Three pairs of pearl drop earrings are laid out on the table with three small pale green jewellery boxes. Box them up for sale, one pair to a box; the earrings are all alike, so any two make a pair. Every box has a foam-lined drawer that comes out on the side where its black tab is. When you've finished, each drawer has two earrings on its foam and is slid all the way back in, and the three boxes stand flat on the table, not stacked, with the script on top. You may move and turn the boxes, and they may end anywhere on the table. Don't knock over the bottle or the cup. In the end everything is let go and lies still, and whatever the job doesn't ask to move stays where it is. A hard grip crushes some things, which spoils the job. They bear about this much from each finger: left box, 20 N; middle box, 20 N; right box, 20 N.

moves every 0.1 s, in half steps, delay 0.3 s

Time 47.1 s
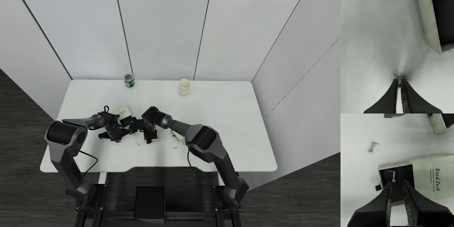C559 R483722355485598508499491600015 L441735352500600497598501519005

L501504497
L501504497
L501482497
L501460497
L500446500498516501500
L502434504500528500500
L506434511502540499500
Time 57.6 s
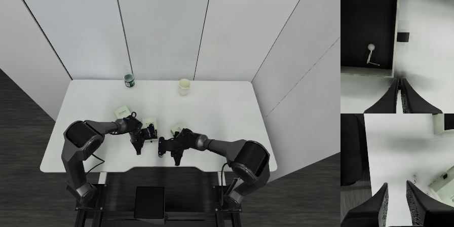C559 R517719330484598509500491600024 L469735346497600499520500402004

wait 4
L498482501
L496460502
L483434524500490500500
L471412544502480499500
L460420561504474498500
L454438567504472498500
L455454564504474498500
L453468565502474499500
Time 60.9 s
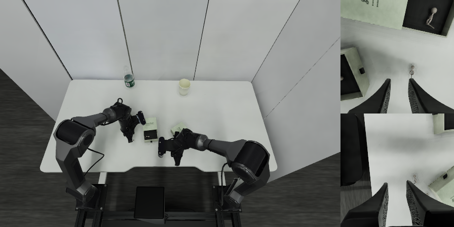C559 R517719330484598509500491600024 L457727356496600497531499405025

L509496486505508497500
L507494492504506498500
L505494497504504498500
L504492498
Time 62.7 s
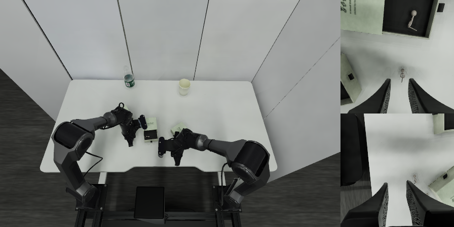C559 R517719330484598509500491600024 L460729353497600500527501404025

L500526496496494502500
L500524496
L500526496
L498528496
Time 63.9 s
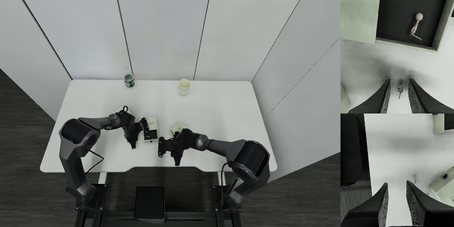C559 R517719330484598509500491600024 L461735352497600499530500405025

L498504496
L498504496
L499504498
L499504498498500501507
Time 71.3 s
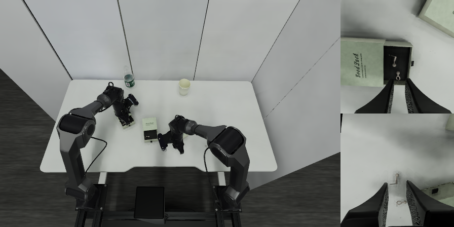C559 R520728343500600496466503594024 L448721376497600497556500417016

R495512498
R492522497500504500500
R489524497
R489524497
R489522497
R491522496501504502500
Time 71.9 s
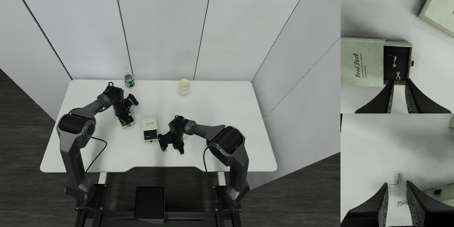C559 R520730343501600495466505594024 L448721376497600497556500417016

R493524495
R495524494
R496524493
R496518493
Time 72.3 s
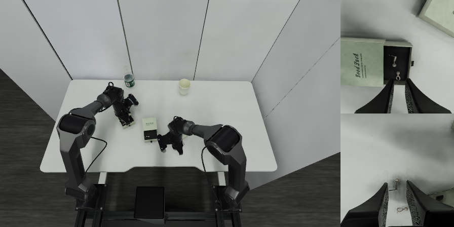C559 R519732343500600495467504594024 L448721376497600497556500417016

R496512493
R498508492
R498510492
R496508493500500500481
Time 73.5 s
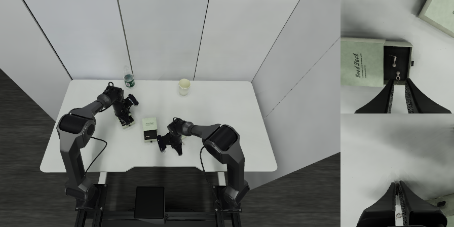C559 R519735343500600496468504595005 L448721376497600497556500417016

R501508493
R500508491
R500508491
R501508493
R500508491
R500508491497500499514
R501508493497500499512
R499508494498500501507
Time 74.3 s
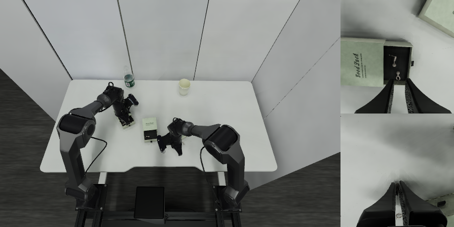C559 R519735343500600497468503595005 L448721376497600497556500417016

R498508496
R499508498
R499508498
R501500497
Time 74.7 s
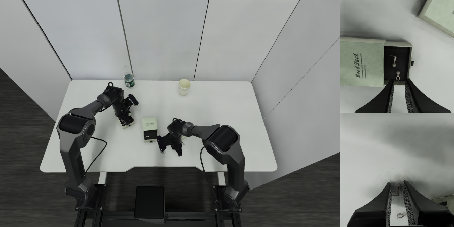C559 R519735343500600496468504595016 L448721376497600497556500417016

R499492498
R495492496
R490494494
R488500495
R489506497
R492508497
R494508497
R494508497
R494508497500500500489
R494508497500500500489
R495508496
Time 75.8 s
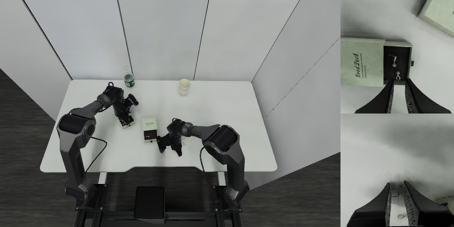C559 R518735342500600496467504594016 L448721376497600497556500417016

R497508495
R497506495
R497506495
R497506495
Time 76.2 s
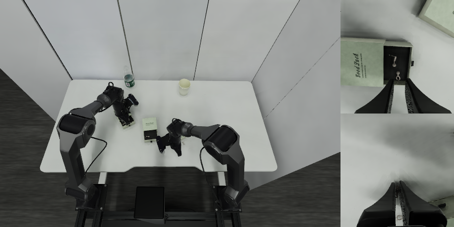C559 R518735343500600497468503595005 L448721376497600497556500417016

R497506495
R497508495
R497506495
R497506495
R497506495
R497506495
R497506495
R495486496
R495464496
R476438506500508504500
R461414520505518509500
R439414534508524516500
R427426538509526518500
R428442535508524516500
R426462536507524514500
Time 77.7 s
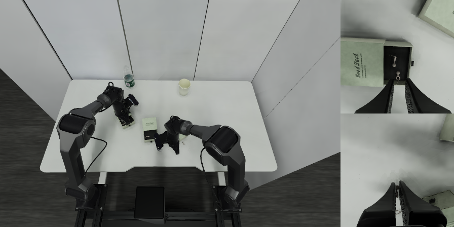C559 R513727345498600498473501596005 L448721376497600497556500417016

R425480537506524512500
R427488538506524512500
R425494539506524512500
R423498542507524514500
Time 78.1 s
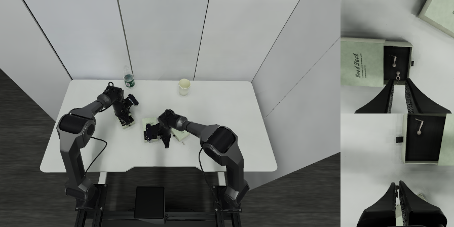C559 R500722351490599504486494599005 L448721376497600497556500417016

R446496530506516511500
R473508517503508505500
R488518511
R491520509
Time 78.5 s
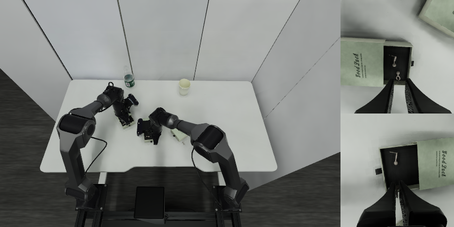C559 R489725356485599508499492600004 L448721376497600497556500417016

R493518508
R495506507
R497496506
R497492506504500503512
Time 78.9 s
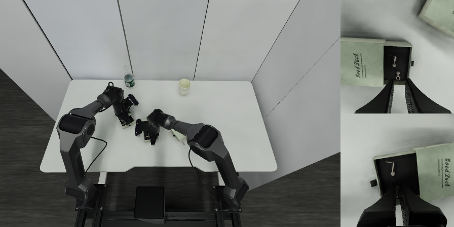C559 R488729356486599508500492600004 L448721376497600497556500417016

R497492506504500503512
R498492505504500503507
R499492503
R499492503
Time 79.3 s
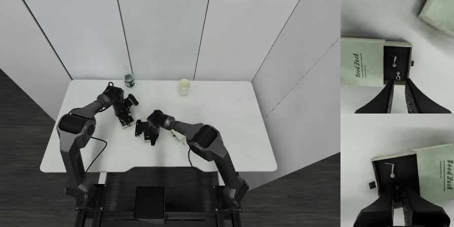C559 R488730357485598509500491600015 L448721376497600497556500417016

R499494503
R499494503
R499494503
R499482503
R499470503
R500448500
R500430500
R498442501
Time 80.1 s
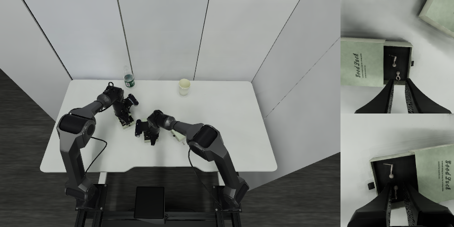C559 R488729357484598509500490600015 L448721376497600497556500417016

R498462501
R498484501
R498488501
R498488501
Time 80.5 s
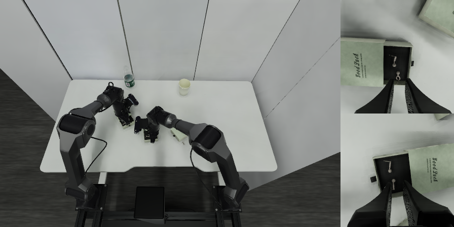C559 R488722357484598509500490600015 L448721376497600497556500417016

R498490501
R498492501
R498494501
R498494501
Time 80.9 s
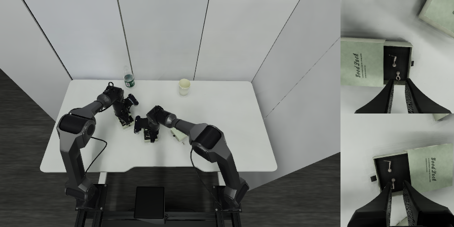C559 R488722357484598509500490600015 L448721376497600497556500417016

R498496501
hold
hold
hold
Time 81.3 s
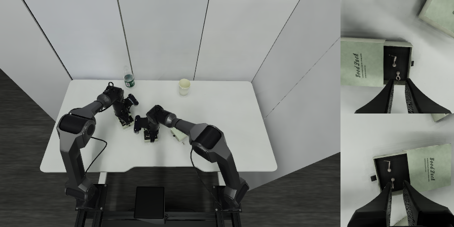C559 R488721357484598509500490600015 L448721376497600497556500417016

R486500503501512506509 L497498508499486494509
R471502506503524514509 L494498519498470488509
R457502509506534520505 L492498524496458484505
R450502512508538523500 L492502524493452483500
R452506512508538523500 L493506522492452484500
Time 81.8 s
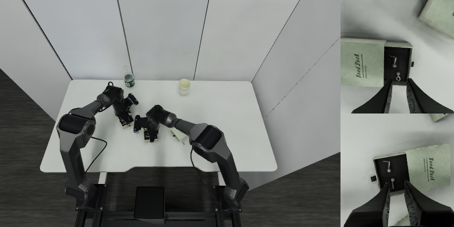C559 R487720357483598510505490599024 L448720377500600498560499420024

R453510513505538522500 L493508522489452483500
R455514514505538522500 L493508522489452483500
R457516513504538521500 L493508522491452482500
R455516514507538521500 L493508522491452482500
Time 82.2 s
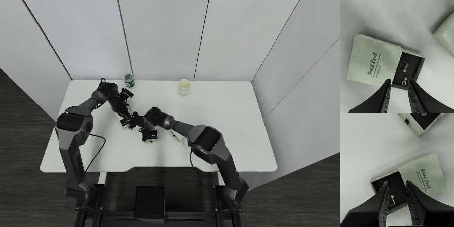C559 R479719358475595519524488596024 L447718382509600499576493436025

R453514513507538521500 L493508522491452482500
R451512514507538521500 L494508523491450482500
R451512514505538522500 L495506525491452482500
R454512515506538524500 L495506525493452481500
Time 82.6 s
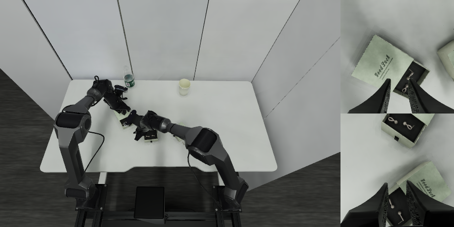C559 R472720360470591528546488588024 L445718386518598499589483458025

R455514514505536522500 L495506525493452483500
R467514510504524516500 L496508518494466488500
R473518509505522513500 L497508520494468489500
R477522508505522513500 L496510522496468488500
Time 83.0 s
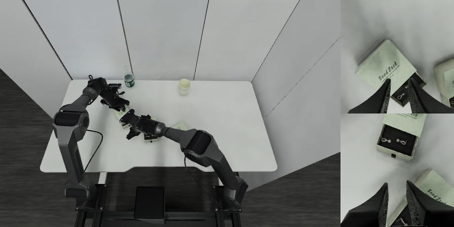C559 R464721362466585540567492574024 L444717390529596502595472487025

R479524507505522513500 L496510522496470488500
R482526505505520513500 L496508522497472490500
R487526505504518512500 L497508520498474492500
R488528504504516512500 L496508518498474492500
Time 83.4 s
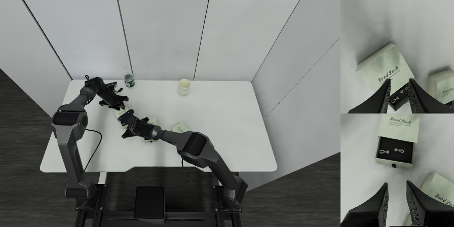C559 R460722363467582547577495564024 L443717393534594505594466504025

R491534500501514511500 L496510518498474492500
R495532498501510506500 L496510513496480493500
R498530496 L497512508498488496500
R500526496 L500514504497494499500
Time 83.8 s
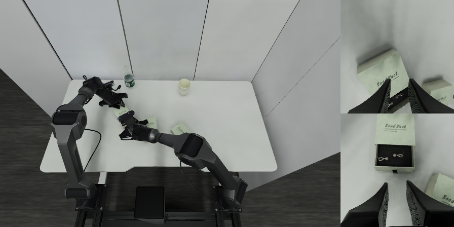C559 R458723364466578553583498556024 L443717396536593509592463515025

R502522495 L500512504
R502522495 L499512503
R502522495 L499512503
R501520497 L499510503
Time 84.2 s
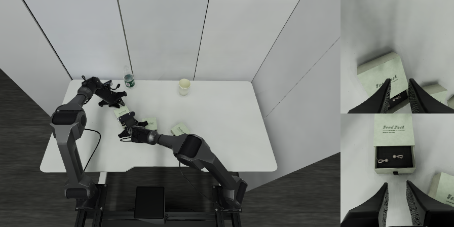C559 R457724364466576555585500552024 L442717397538592511590461521025

R501512497 L499506503
R500506500
hold
hold
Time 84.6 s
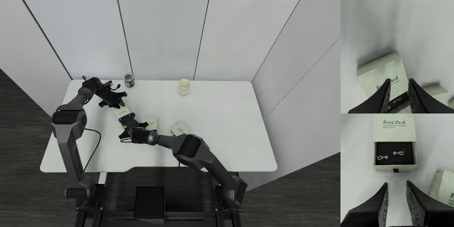C559 R458727363467577554585500553024 L442718397537592510590461522025

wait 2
R496508505500500500507 L498512501
R492516511500500500507 L497526504500502500500
R486524516 L497534504
R483524520 L501536502
R484516522 L501540488
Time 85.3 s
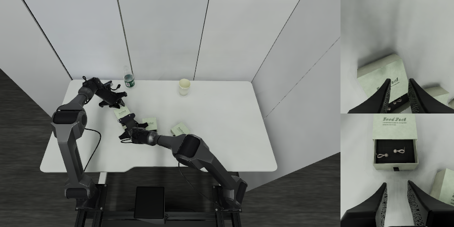C559 R458728363467578554585499553029 L442719397537592510589461522025

R487510523 L501548477
R488502524 L501538477
R490498523 L500526482
R487496532 L498526483
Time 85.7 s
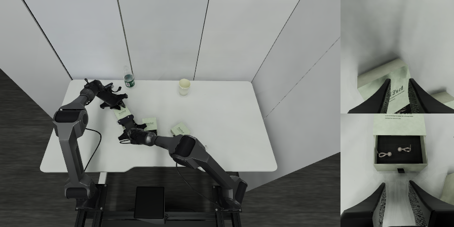C559 R455734365467578554584499554031 L442724398537592512589461522025

R485494540 L498526483
R483494545 L498526483494502501500
R484492547 L498526483494502501500
R486494546 L498526483494502501500
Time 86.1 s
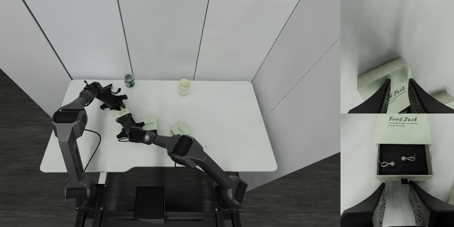C559 R451734369465577554584500555031 L442724398538591513589460522025

R486494543 L500526482494502501500
R488494538 L500526482494502501500
R491496534 L500526482494502501500
R497496524 L498526483494502501500
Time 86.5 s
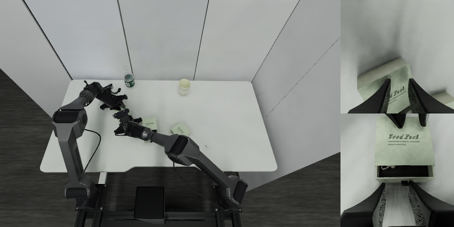C559 R448734375466577554584500554031 L442724398538591513589460522025

R501496515 L499528480494502501500
R504494512 L499528480494504501500
R504492512 L501528479492504502500
R510490502 L500516487492504502500
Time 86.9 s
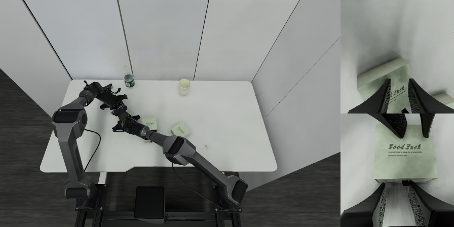C559 R445734378467578553584499554031 L442724398538591514589460522025

R518486491 L501506493492504502500
R522476482 L501488497492504502500
R518460477 L500472500494502501500
R510444481 L501462497
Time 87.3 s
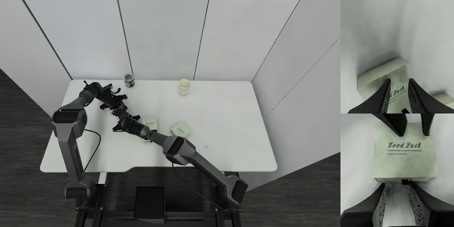C559 R447735377467579552584499554031 L442724398538591514589460521025

R505432484503500505500 L503460492
R498444488 L502470490
R497464490 L502478490
R496480493 L503484492
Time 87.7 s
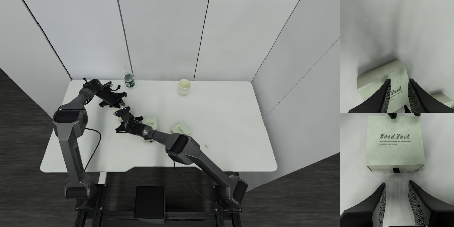C559 R451731375468579553585499553031 L441721400538592512589460523025

R499488494 L501486493
R497486495 L501486493
R497486495 L503486492
R498488496 L502488495
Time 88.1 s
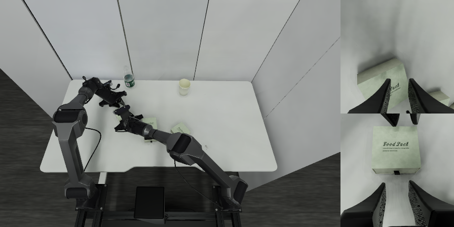C559 R450728375467578553585499553031 L441720400538592512589460523025

R499490498 L503494496
R502496499 L501498497
R502500499
hold
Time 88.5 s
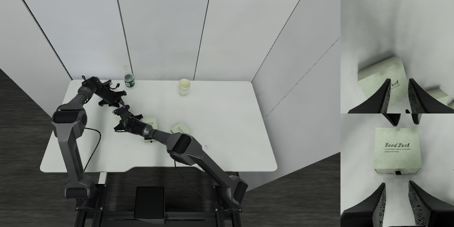C559 R450726374466577553584500554031 L441718399538592511589461522025

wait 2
R515488485497506499494 L520500492496502497500
R531476473497510499494 L538500482495504496500
R548466457495516498500 L557500475494504492500
R556464451495518498500 L567502469492504489500
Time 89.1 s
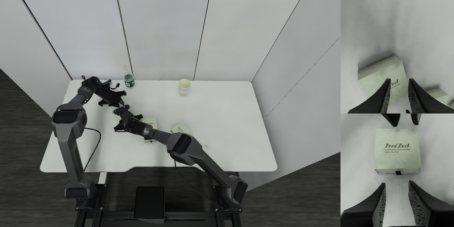C559 R450726374467578553585500553028 L442718399538592511589461522025

R556468451495518498500 L567502469492502489500
R559478449496520497500 L569502468492502489500
R563486447496520497500 L571502468491502487500
R561492448495520498500 L569502468491502487500
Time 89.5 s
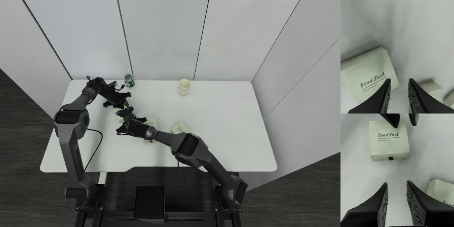C559 R459720366472580554589501545025 L451718395542591507589458520025

R563502447495520498500 L569502468491502487500
R564510446494520497500 L572502469492502489500
R561514448494520497500 L570502470492500489500
R556524453495518496500 L567502472492500489500
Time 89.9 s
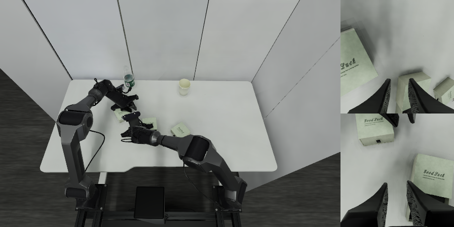C559 R467717358478581554593500536025 L461718390546589502587454519025

R550530458496518497500 L560502476492500489500
R545532465496516497500 L552502478493500490500
R535528473497514499500 L543504482494500492500
R524518481497508499500 L529506487495498496500
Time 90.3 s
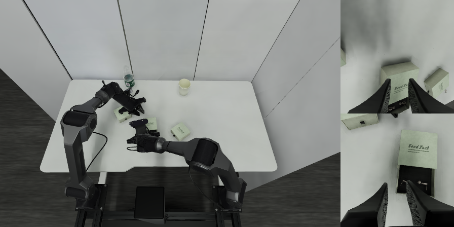C559 R476719349485583554596501527025 L472717385551586496585451520025

R517516485497506499500 L524506490495498496500
R514514488 L520508492495498496500
R512516489500504500500 L519508493495498496500
R509516491500504500500 L517508493
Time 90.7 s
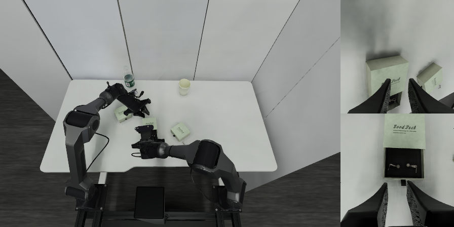C559 R482723344490584553598500520025 L478717382554584494583448520025

R509514491 L517510493
R509514491498504501500 L517510493496498497500
R509516491 L517510493
R505512493 L512510496
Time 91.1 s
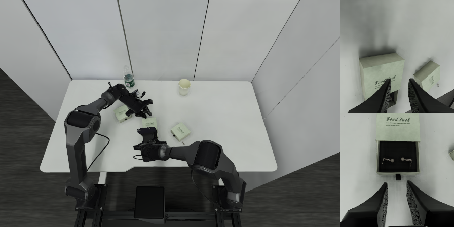C559 R485725342492584553599499516025 L481716381555583493583447520025

R503508496 L508512498
R499504498 L504512500
L503512501
L503512501
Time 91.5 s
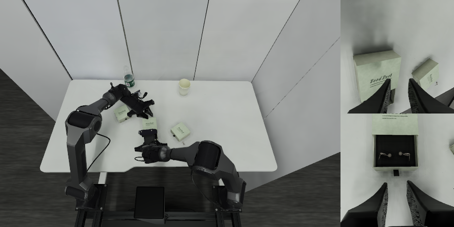C559 R485727341492585553599500515025 L483716380555583492583447520025

L503512501
L500510500
L500510500
L500508500
L500504500
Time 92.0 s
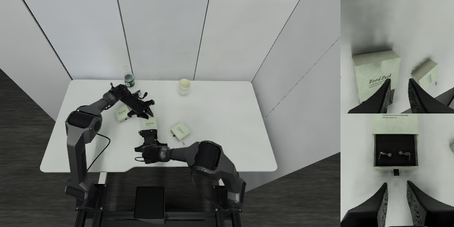C559 R485727341492584553599500515025 L484716380556583492582447521025

hold
hold
hold
R500510504499502498506 L500512500499498498500
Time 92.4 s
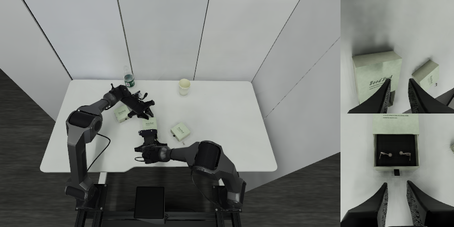C559 R485727341492584553599500516025 L484717380556583492582447521025

R497520508499502498506 L501526502499494498500
R496530513 L501534502
R493534517 L501534502
R492528520 L497538495
R494520523 L493544486
R497512524 L494532488
